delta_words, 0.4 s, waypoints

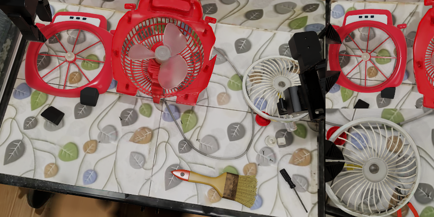R 301 732 238, 1 99 14, 99 -3 16, 3. L -273 620 394, 0 100 -1, -12 -1 -99, 46. Camera 776, 0 95 31, 100 0 0

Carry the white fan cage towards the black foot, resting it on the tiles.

R left 1 up 5 near 1 tipaway 0 close 3 L up 1 tipaway 0 open 1
